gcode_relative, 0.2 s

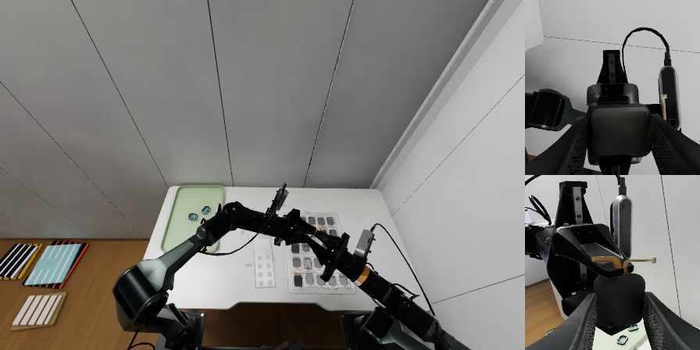R 182 -100 406, 61 78 15, 79 -58 -20, 33. L 191 -86 411, -12 -97 -23, 8 -24 97, 42. Camera -78 52 977, 65 0 -76, 1 -100 1

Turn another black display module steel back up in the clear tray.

T1 G91 G1 X0.0 Y0.0 Z0.0 A0.0 B0.0 C0.0 S22.6
T2 G91 G1 X0.0 Y0.0 Z0.0 A0.0 B0.0 C0.0 S33.8
